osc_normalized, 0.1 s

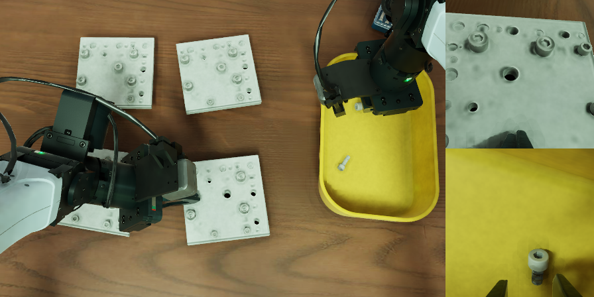R 431 -223 48, -3 0 -100, 98 18 -3, 23. L 280 38 48, -2 -80 -60, -99 -6 11, 0. Camera 142 4 712, 30 -2 -95, 0 -100 2

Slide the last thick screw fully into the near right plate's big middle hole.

[0.000, 0.000, 0.000, 0.000, 0.000, 0.000, 0.52, 0.000, 0.000, 0.000, 0.000, 0.000, 0.000, 1.00]
